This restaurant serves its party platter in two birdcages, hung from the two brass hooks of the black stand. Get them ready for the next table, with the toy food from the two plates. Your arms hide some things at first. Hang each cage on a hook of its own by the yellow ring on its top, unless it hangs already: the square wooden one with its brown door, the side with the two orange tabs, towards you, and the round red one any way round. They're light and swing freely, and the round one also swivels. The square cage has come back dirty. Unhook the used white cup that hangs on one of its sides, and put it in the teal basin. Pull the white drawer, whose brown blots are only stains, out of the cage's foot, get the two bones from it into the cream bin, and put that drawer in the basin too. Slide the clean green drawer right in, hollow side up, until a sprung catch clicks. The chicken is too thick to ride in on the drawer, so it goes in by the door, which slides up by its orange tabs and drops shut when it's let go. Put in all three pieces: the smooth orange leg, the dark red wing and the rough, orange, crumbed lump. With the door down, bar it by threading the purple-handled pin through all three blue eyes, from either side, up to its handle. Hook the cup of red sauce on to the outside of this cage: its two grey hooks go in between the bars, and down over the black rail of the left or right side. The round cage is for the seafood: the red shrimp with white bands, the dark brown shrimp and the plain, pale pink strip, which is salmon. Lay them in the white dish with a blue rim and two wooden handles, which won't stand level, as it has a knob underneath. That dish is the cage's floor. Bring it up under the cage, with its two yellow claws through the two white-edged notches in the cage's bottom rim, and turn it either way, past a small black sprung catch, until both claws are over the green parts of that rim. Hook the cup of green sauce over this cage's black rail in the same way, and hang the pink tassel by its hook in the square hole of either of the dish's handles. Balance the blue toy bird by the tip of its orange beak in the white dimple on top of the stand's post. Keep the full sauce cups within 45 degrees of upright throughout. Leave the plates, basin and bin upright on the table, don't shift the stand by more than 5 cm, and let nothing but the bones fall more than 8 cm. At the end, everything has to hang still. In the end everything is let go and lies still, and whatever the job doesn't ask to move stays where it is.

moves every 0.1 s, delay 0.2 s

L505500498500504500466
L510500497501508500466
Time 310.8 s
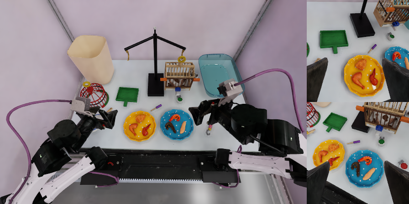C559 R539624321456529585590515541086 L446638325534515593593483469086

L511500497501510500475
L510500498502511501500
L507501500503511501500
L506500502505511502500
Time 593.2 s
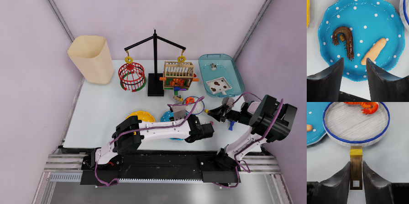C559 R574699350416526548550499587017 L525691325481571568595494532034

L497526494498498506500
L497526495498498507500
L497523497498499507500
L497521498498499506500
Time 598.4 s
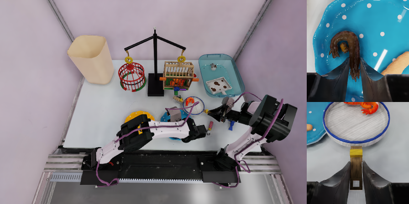C559 R574699350416526548550499587017 L519708329472571565593503536016

L524444511500514496490
L530442515501518495490
L533449519501523496490
L536457521501526496490
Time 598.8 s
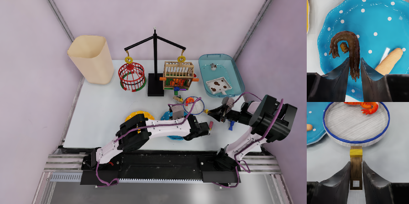C559 R574699350416526548550499587017 L522700330476571566595504530016

L539465522501529496490
L543469523501530495490
L546470522501531494490
L548469521501532493490
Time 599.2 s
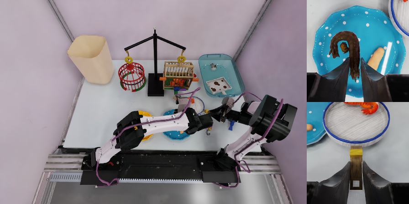C559 R574699350416526548550499587017 L528693336488572569599508509016

L550469521501532492490
L552468521501533492490
L554468522502533491490
L556471523502533490490
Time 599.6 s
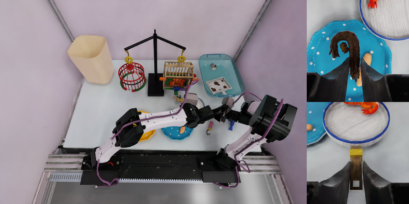C559 R574699350416526548550499587017 L536692342504574568598510483016

L557481523502532491490
L557490523502531492490
L554502522502528493490
L550507518502525494490
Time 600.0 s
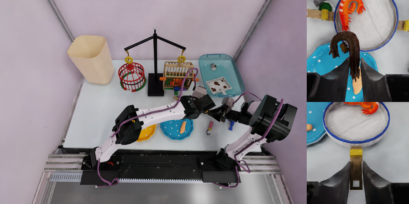C559 R574699350416526548550499587017 L546687349524573564591506459016

L540502512502519493490
L537499510503514492490
L533497508503511491490
L531493508503509490490
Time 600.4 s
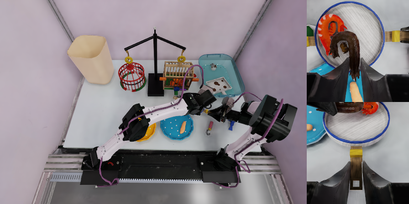C559 R574699350416526548550499587017 L554693354534575557582507443016

L527497507503507491490
L523498506503506491490
L522496505503505491490
L520498504502504492490
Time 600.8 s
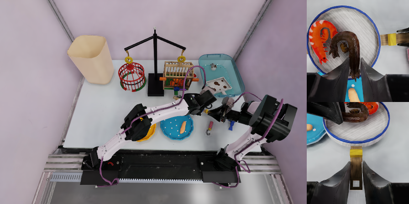C559 R574699350416526548550499587017 L557695355537574556579507439016

L518501503501504493490
L517502503501504494490
L516504502501503494490
L515505502501503494490
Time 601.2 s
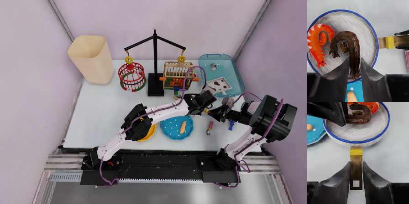C559 R574699350416526548550499587017 L558696355539573556578506438016

L514504502501503494490
L515502502501503494490
L516499503501503494490
L516497503502503493490
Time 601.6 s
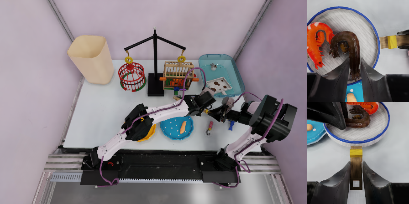C559 R574699350416526548550499587017 L557698355538574555578506438016

L516496503502503493490
L516495503502503493490
L516494503501503493490
L514495502501503494490
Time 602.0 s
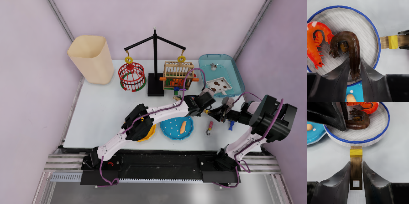C559 R574699350416526548550499587017 L558699355538574555578506438016

L512496502501503495490
L508496502501502497490
L505496502
L502497501
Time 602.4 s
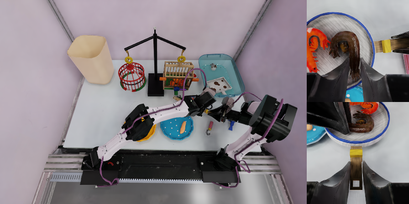C559 R574699350416526548550499587017 L561698355543572555577503436016

L501497501
L501496501
L500497501
L499498500
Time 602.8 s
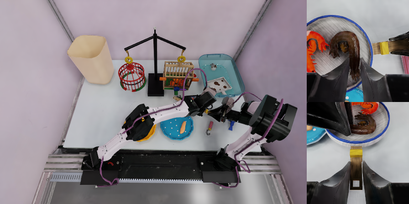C559 R574699350416526548550499587017 L561698355544571555576503435016

L498501500
L498501499
L498501499
L498501499
L498501499
L498501499
L498501499500499501514
L498501499500499501511
L498501500500499501510
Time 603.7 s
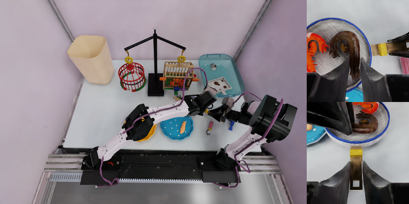C559 R574699350416526548550499587017 L562697356545571555576502435016

hold
hold
hold
hold
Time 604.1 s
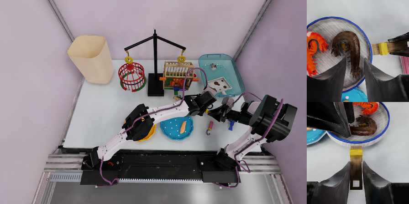C559 R574699350416526548550499587017 L562698356544571555576503435026

hold
L499496499
L497492498
L497482495
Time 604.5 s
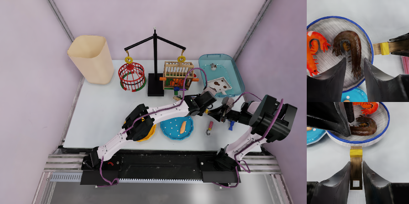C559 R574699350416526548550499587017 L561698356543571555577503436026

L497472493500498498500
L493460489501495496500
L491447486502492493500
L483444478502488491500
L476446469502485490500
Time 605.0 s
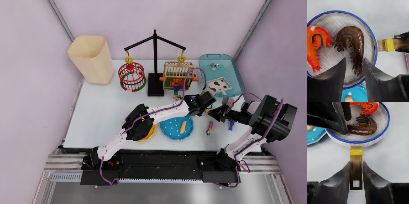C559 R574699350416526548550499587017 L559698355540573556578505438026

L479459472501488491500
L479476472501487492519
L477490473500486494519
L474499470500486495514
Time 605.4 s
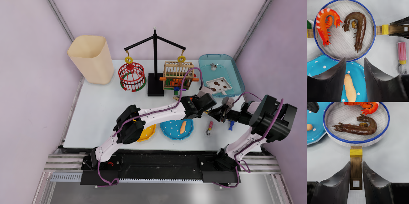C559 R574699350416526548550499587017 L553686347537570561584501447029

L475500470500487494500
L478497468501488493500
L481496470502489492500
L488492479502491492500
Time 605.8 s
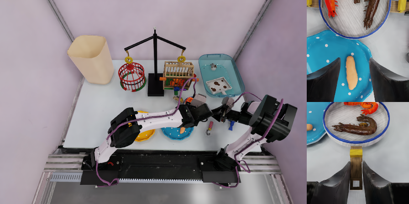C559 R574699350416526548550499587017 L544692339528573563590503456045

L491493483502493492500
L493494486502495493500
L492495486502496494500
L493494487502497495500
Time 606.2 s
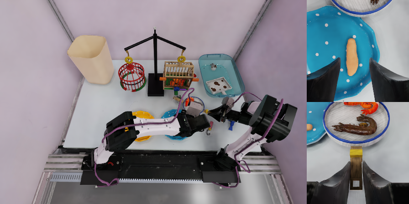C559 R574699350416526548550499587017 L539696331524572565593502463045

L496491488502498495500
L497488492502498494500
L497488494502499495500
L497488494502499495500
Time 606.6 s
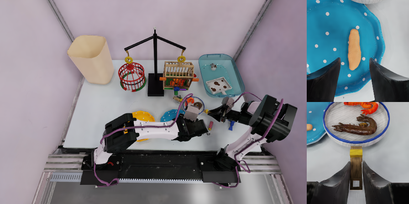C559 R574699350416526548550499587017 L537699327523572565593503464045

L497489493502500496500
L496491492502500496500
L496491492501500496500
L497489494502500496500
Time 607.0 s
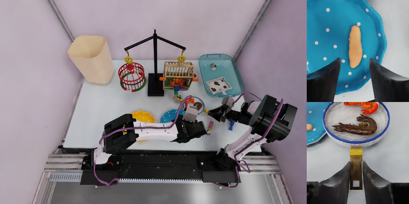C559 R574699350416526548550499587017 L536700326523572565594502465045

L499486496502499496500
L500485497502499495500
L500485498502499495500
L500485498502500496500
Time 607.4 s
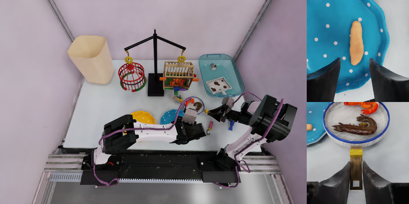C559 R574699350416526548550499587017 L535701325522573565593503465045

L500485498502500496500
L500486498501500496500
L501491499501500497500
hold
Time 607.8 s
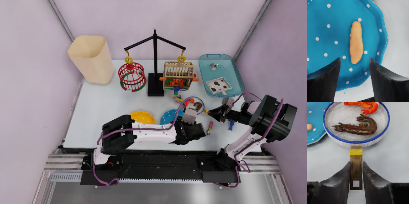C559 R574699350416526548550499587017 L535699325524571566594501465045

L499504500
L499505500
L499505500
L500504500
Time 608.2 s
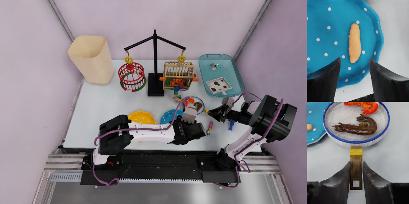C559 R574699350416526548550499587017 L535696325526570566594499465045

L500504500
L500504500
L500504500
L500504500
L500504500
L500506503
L500508505500499501500
L501514509
L502520511
L502523513
L501522515
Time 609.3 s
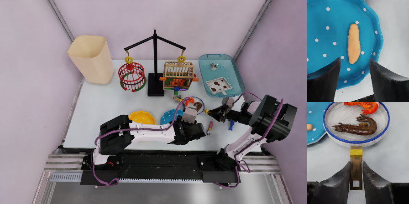C559 R574699350416526548550499587017 L536698325526570567594498465045

L501519514
L502515511
L502513508
L501513507
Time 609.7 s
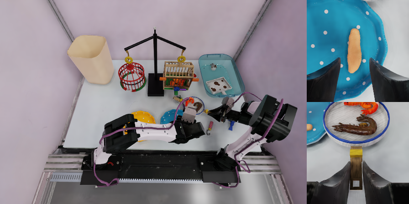C559 R574699350416526548550499587017 L536702328525570567594499466045

L501513508
L500513507
L499513506
L499512505
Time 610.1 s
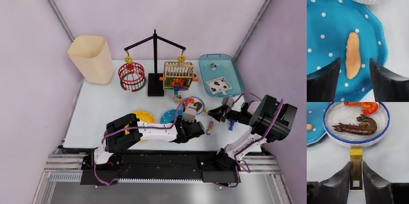C559 R574699350416526548550499587017 L538705330525569568594498467045

L499509504
L498509503
L498508503498501502500
L498508502498501502500
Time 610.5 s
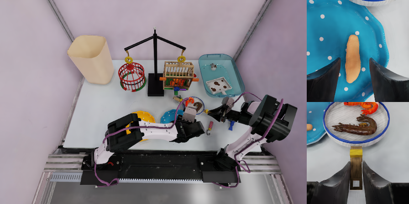C559 R574699350416526548550499587017 L538706331525569568594498467045

L497508502498501502500
L497508502498501502500
L498507502498501502500
L499505501
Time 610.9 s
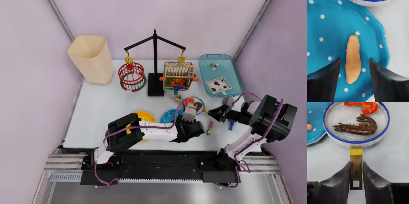C559 R574699350416526548550499587017 L538707331525569568594498467045

L500503499
hold
hold
hold
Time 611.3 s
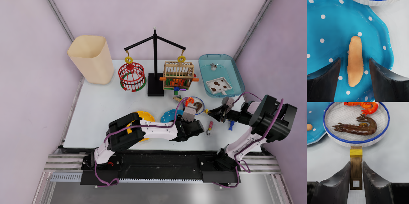C559 R574699350416526548550499587017 L537708332524570567594499466045

L500500499500500500460
L500500499500500500460
L499500499500500501467
L499500499500500501476
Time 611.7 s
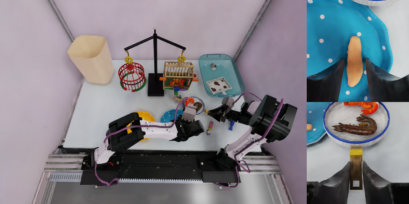C559 R574699350416526548550499587017 L538708331525570567594499466029

L499500499500500501476
L499500499500500501476
L496495499
L494491498499500503490
L493481497499501504490
L493472497499502504490
L500459501500505502490
L507447505500508499490
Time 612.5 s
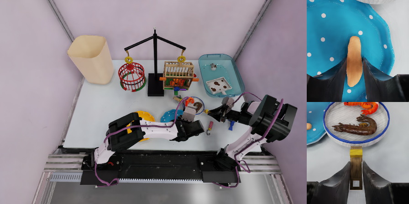C559 R574699350416526548550499587017 L536708331523572566594502466025

L518436518501512496490
L524431529502515493490
L525440539502516493490
L523453542502516495490
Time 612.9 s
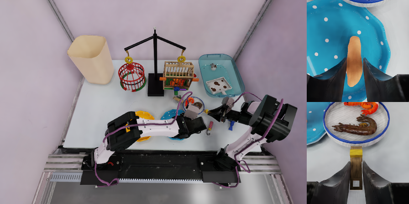C559 R574699350416526548550499587017 L538701332525574563591505458025

L522464539502516496490
L524478538502515497490
L524494537502514499490
L522503534501512499490
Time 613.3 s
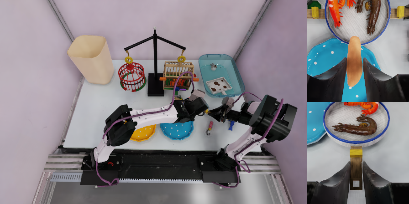C559 R574699350416526548550499587017 L545687346536571560585501448025

L520503531502510498490
L518499527502508496490
L518493521503506495490
L517492516503505494490
